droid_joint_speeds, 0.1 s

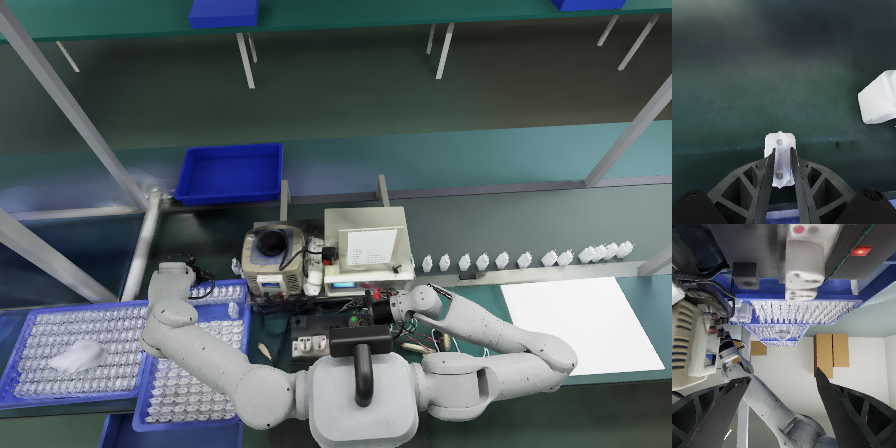R joints -65 -17 44 -138 -129 -17 -34, 226 28 265, 0 93 -38, -100 0 0, 55. L joints 170 32 -115 -55 -111 19 -22, 512 538 69, 47 -3 -88, -7 -100 0, 14. Camera -143 47 1303, 57 -2 -82, -6 -100 -2

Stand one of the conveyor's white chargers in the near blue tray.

[0.00, 0.00, 0.00, 0.00, 0.00, 0.00, 0.00, 0.33, -0.08, -0.02, 0.01, -0.04, 0.02, 0.03, 0.01, 1.00]
